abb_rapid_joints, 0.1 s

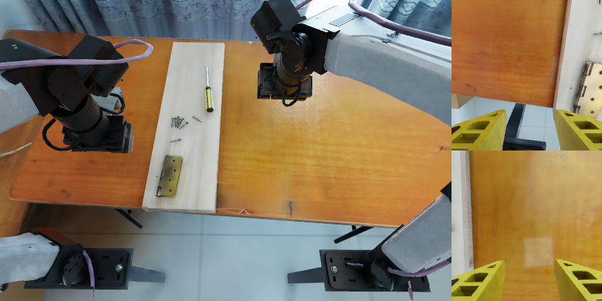R joints 34 101 85 -53 14 33, 359 -114 162, 42 -1 -91, -3 -100 0, 44. L joints -25 76 63 -72 -9 -26, 219 238 159, 15 11 -98, 3 -99 -10, 43. Camera -32 -1 620, 46 1 -89, 1 -100 0
T_ROB_R: MoveAbsJ [34.2,101.4,84.7,-52.5,14.2,33.2], vmax, fine, tool0;
T_ROB_R: g_MoveTo 44.0;
T_ROB_L: MoveAbsJ [-24.8,76.0,62.8,-71.6,-9.4,-25.8], vmax, fine, tool0;
T_ROB_L: g_MoveTo 43.0;

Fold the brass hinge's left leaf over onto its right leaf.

T_ROB_R: g_MoveTo 43.5;
T_ROB_L: MoveAbsJ [-21.0,73.1,61.5,-69.0,-5.7,-20.0], vmax, fine, tool0;
T_ROB_L: g_MoveTo 43.9;
